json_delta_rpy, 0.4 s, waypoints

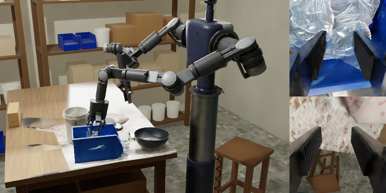R 403 -229 154, -15 -1 -99, 18 -98 -2, 38. L 676 71 110, 15 -15 -98, 98 -11 17, 32. Camera 973 1687 908, -31 -89 -34, -94 33 0

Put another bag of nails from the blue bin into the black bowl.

{"right": {"position": {"x": 0.3, "y": 0.0, "z": 0.2}, "grip": 0.53}, "left": {"position": {"x": -0.4, "y": 14.4, "z": 18.1}, "rotation": {"roll": -0.2, "pitch": 0.0, "yaw": 0.1}, "grip": 0.36}}
